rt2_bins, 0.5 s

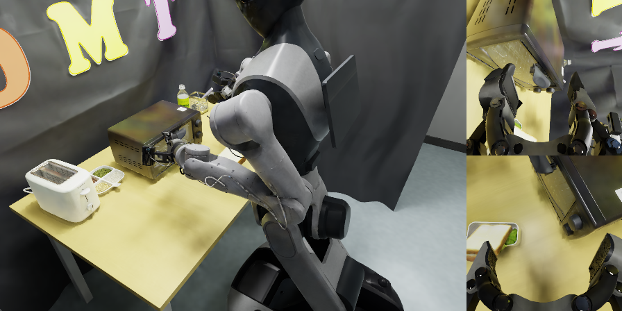R 392 -208 240, 37 73 -58, 91 -41 6, 121. L 398 123 240, 91 -35 -21, 9 -33 94, 62. Camera -331 814 872, 43 -69 -58, -85 -52 0

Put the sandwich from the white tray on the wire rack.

0 112 128 112 119 137 156 0 121 101 117 90 140 134 138
